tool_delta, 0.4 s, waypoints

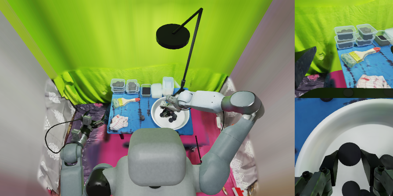R 95 1150 588, -41 91 12, 29 1 96, 34. L -320 969 518, 24 26 94, 97 1 -25, 101. Camera 1216, -1 84 54, 100 1 0

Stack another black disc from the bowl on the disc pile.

R596468522497500504493
